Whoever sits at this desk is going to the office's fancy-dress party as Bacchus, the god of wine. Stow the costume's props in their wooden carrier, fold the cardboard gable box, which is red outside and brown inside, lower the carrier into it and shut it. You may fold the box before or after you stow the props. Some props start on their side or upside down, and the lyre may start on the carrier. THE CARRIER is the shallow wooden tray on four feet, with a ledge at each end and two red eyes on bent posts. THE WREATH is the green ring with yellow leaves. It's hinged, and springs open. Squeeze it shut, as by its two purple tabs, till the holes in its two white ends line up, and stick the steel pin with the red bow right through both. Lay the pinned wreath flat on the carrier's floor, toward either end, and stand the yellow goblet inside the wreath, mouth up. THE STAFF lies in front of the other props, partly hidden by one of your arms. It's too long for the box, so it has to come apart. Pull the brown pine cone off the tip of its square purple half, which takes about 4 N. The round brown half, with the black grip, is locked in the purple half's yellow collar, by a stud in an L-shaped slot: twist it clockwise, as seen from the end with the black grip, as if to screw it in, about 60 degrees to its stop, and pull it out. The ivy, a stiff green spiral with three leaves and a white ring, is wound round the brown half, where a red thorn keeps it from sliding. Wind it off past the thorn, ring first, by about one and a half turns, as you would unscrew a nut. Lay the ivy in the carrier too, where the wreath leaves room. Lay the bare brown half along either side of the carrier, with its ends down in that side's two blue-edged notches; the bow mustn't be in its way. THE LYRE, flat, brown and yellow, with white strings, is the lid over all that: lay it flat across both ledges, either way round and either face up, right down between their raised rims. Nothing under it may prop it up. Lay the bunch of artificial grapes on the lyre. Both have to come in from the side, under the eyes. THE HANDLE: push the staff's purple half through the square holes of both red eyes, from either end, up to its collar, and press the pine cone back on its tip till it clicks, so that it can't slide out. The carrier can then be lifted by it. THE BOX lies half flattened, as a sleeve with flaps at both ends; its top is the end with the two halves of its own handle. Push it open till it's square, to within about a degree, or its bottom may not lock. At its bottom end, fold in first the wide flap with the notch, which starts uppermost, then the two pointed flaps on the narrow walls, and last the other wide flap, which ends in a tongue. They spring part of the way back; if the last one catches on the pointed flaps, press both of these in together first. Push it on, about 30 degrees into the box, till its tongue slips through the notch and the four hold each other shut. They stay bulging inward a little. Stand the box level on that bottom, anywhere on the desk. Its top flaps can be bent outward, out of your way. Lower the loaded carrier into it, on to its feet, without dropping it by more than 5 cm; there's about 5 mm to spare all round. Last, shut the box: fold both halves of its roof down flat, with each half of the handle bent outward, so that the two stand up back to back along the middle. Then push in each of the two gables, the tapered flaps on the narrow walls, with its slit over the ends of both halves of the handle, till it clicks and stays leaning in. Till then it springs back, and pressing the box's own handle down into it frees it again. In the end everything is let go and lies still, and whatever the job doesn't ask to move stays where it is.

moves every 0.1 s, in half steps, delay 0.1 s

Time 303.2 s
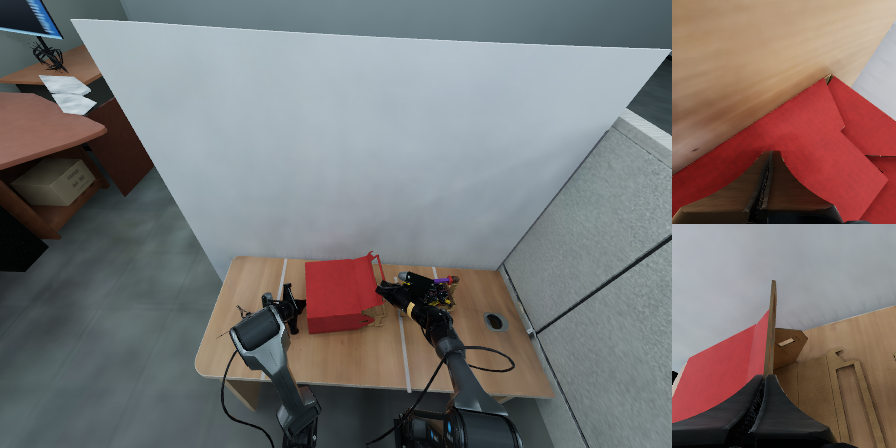C547 R537688364460546579582556509002 L476724367557553562482434573000

R490502497 L534474496507510489500
R492502497 L534474496507510489500
R492502497 L532472496507510489500
R492502497 L532472498507510489500
R492502497 L532472498507510489500
R492502497 L532472496507510489500
R492502497 L534474496507510489500
R492502497 L534474496507510489500
R492500497 L500500500500500500500
R492502497
R492502497
R494502496 L508496497
R498502498 L510492497
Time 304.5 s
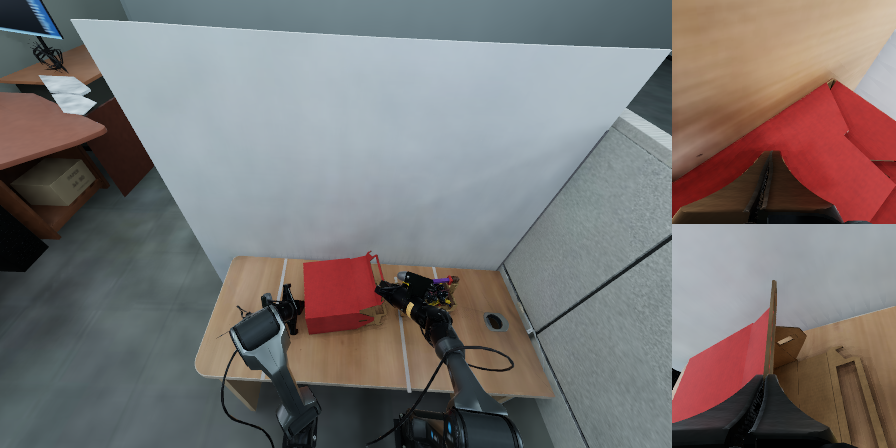C547 R536687363458545579581557511002 L475726366556555562482435574000

R504504500 L508492499
R520506505500508496498 L500488504
R529506510500512496498 L492490507
R529502510500512498498 L490492507
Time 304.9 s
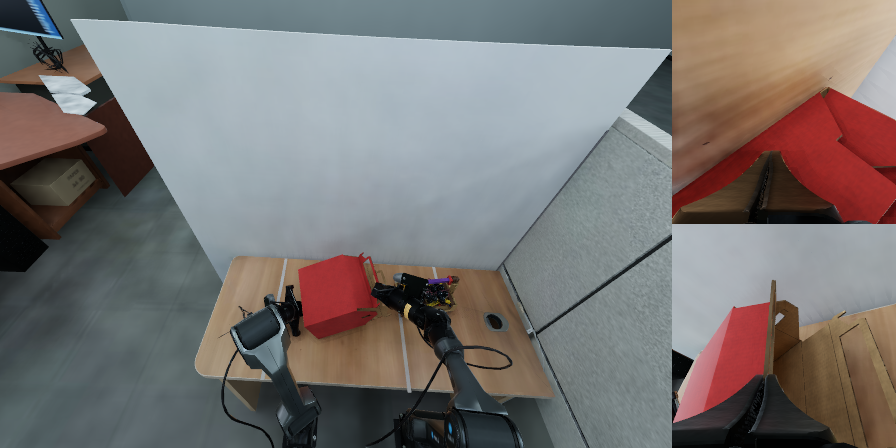C547 R532688362453545576580557515002 L478726365559553560482436574000

R525500510500512498498 L490494507
R521500511500510498498 L490494507
R515498507500508500498 L490496505
R510496505 L490496505
